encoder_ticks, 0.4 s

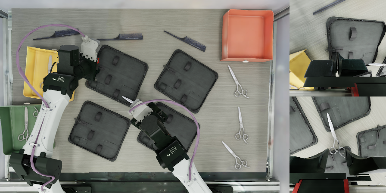R joints 38 107 69 -15 0 -8, 355 -34 58, 47 37 -80, 70 -71 8, 56. L joints -9 139 116 -39 17 8, 536 180 21, 38 -37 -85, -39 -89 21, 0. Camera 450 -5 844, -3 -2 -100, 1 -100 2
2479,3265,2832,1881,2052,1954,56,1941,3635,3363,1605,2246,2141,0

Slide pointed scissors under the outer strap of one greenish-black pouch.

2484,3329,2944,1749,2063,1959,50,1939,3646,3355,1609,2243,2143,0
